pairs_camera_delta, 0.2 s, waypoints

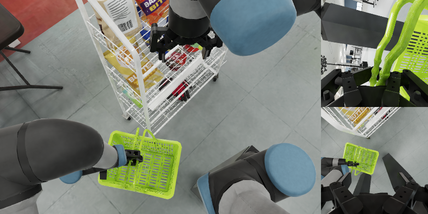R 52 -113 536, 0 38 93, 100 -8 3, 85. L -73 208 959, 98 11 16, -20 51 83, 0. Camera 1652, -1 -36 -93

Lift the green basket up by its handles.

L: position x=-47 y=+3 z=+4 rotation rx=+23.9 ry=-6.8 rz=+14.0 grip=-1
